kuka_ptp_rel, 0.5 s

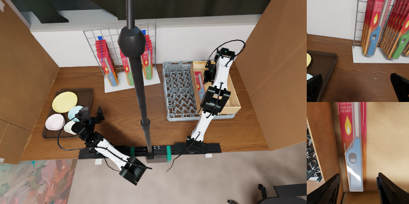R joints -22 118 124 -92 -4 -18, 371 -392 218, 9 3 -100, -7 -100 -4, 49. L joints 53 20 8 -1 50 2, 223 337 200, 99 6 -13, 7 -99 12, 91. Camera -186 -19 976, 49 -1 -87, -4 -100 -1

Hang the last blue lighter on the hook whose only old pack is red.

R: PTP_REL {A1 1.04, A2 3.01, A3 -9.13, A4 6.47, A5 0.07, A6 -0.62}
R: GRIP(50.3)
